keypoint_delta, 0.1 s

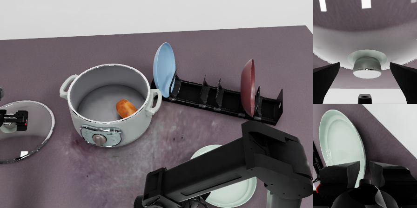R 127 730 301, 48 75 45, -54 66 -52, 19. L -461 705 529, 3 83 55, -100 2 3, 93. Camera 753, 1 76 65, 100 -1 0

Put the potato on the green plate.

R501499502504493505500500500 L498498499494500500503501502
